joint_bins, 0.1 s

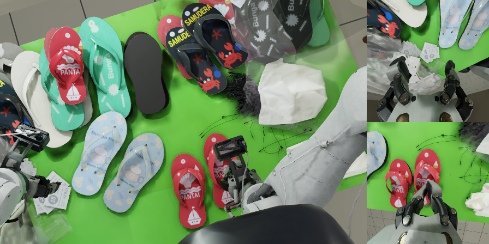R joints 4 -71 -59 -127 86 33 -63, 242 -98 53, 49 14 -86, 7 -99 -12, 0. L joints 65 -18 -53 -113 23 -4 -69, 337 339 139, 14 -10 -99, -60 -80 0, 88. Camera 217 28 1181, 15 -4 -99, -26 -96 0

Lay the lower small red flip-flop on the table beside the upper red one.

134 130 136 125 141 132 136 29 128 128 128 128 128 128 128 189
